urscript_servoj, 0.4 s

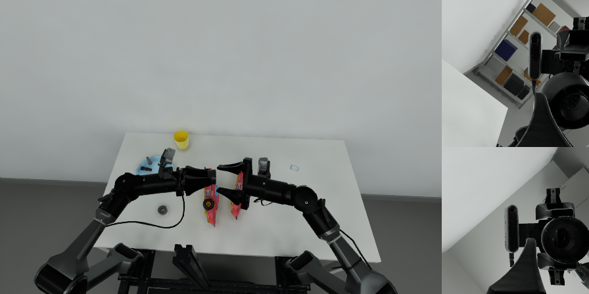R joints 35 60 -65 58 45 67, 168 -25 432, 28 94 -22, -63 0 -78, 62. L joints -22 61 -55 -94 58 54, 172 20 429, 16 -99 1, -78 -12 61, 45. Camera -134 -39 1023, 57 3 -82, 5 -100 -1
servoj([0.6154, 1.0414, -1.1365, 1.0190, 0.7822, 1.1665]) # right
rq_move(96) # right
servoj([-0.3924, 1.0697, -0.9662, -1.6460, 1.0080, 0.9441]) # left
rq_move(141) # left

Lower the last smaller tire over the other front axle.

servoj([0.6603, 1.0831, -1.1449, 1.0111, 0.7273, 1.1643]) # right
rq_move(93) # right
rq_move(169) # left
